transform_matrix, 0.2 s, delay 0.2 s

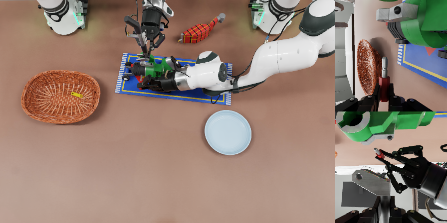R 311 -78 213, 94 -12 -31, 12 99 -1, 17. L 401 -107 109, -7 -88 -46, 0 46 -89, 15. Camera 844 27 1039, -33 -2 -94, -2 100 -2
right matrix: -0.304 0.124 0.945 0.311 0.032 0.992 -0.120 -0.078 -0.952 -0.006 -0.305 0.213; gripper: 0.017
left matrix: -0.998 0.002 -0.067 0.401 0.060 0.463 -0.884 -0.107 0.029 -0.886 -0.462 0.109; gripper: 0.015

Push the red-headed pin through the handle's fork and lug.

right matrix: -0.288 0.116 0.951 0.304 0.029 0.993 -0.112 -0.074 -0.957 -0.005 -0.290 0.201; gripper: 0.000
left matrix: -0.997 0.028 -0.075 0.375 0.080 0.441 -0.894 -0.113 0.008 -0.897 -0.442 0.114; gripper: 0.000
